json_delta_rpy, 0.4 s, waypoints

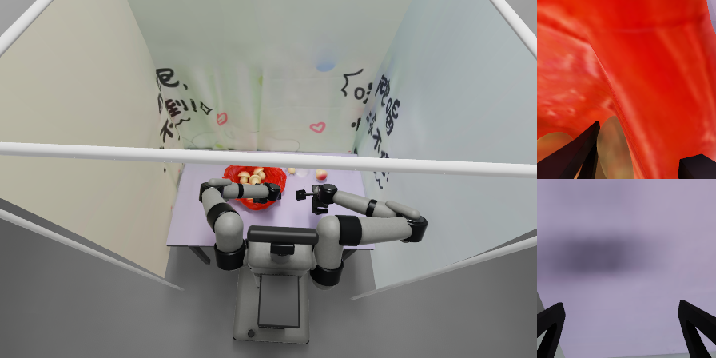R 306 -182 151, 1 -1 -100, 100 -1 1, 89. L 375 120 23, -3 35 -94, -100 -8 0, 41. Camera -198 27 1230, 50 2 -86, 5 -100 0

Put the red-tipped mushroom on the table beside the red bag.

{"left": {"position": {"x": 4.9, "y": -7.5, "z": 26.6}, "grip": 0.38}}
